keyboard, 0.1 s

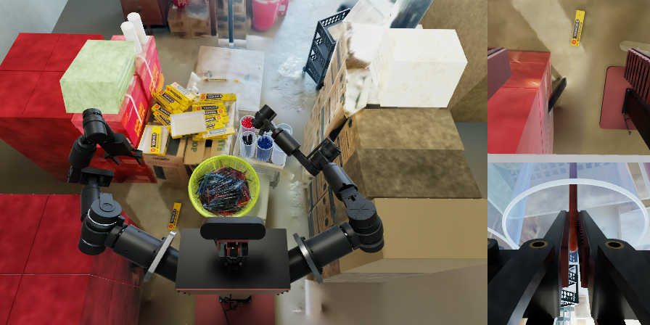R 167 1286 923, 25 81 53, -90 0 43, 6. L -483 1086 574, -1 100 4, 100 1 3, 86. Camera 1442, 2 88 47, 100 -2 0

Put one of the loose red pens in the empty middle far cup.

R> z12
